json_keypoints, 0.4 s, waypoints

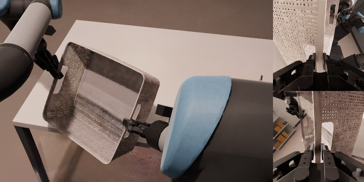R 487 101 186, 51 77 -38, 53 -63 -57, 15. L 645 407 192, -43 -74 -52, -82 8 57, 16. Camera -61 -50 811, 73 18 -66, 24 -97 0
{"right": {"points": [426.0, 8.6, 231.7, 478.0, 112.4, 196.5, 496.8, 90.1, 176.4]}, "left": {"points": [696.5, 495.5, 253.9, 630.1, 408.1, 202.1, 659.7, 405.3, 181.4]}}

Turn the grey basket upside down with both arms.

{"right": {"points": [425.8, -13.6, 265.5, 454.4, 100.7, 240.6, 470.9, 93.0, 232.2]}, "left": {"points": [670.2, 494.3, 313.3, 614.6, 403.8, 256.5, 633.0, 400.0, 248.3]}}
